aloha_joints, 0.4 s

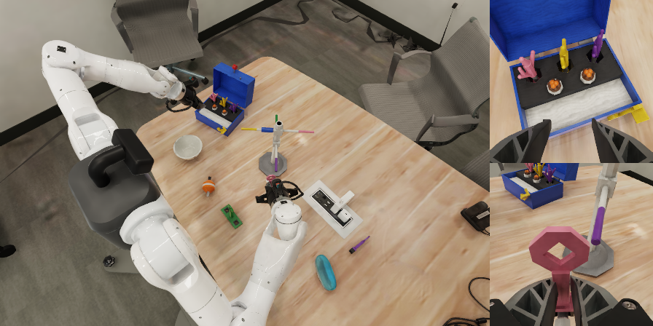R joints -83 -38 75 -111 26 29 45, 416 -117 168, 38 74 -56, 90 -43 5, 12. L joints -77 -17 102 -115 -115 21 21, 430 381 165, 57 -2 -82, -3 -100 0, 35. Camera 44 -447 1146, 31 41 -86, 79 -61 0
[-1.338, -0.298, 1.786, -2.000, -2.004, 0.369, 0.361, 0.43, -1.455, -0.658, 1.304, -1.941, 0.461, 0.510, 0.790, 0.14]

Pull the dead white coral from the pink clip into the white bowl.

[-1.338, -0.298, 1.786, -2.000, -2.004, 0.369, 0.361, 0.44, -1.297, -0.627, 1.198, -1.874, 0.407, 0.457, 0.981, 0.00]
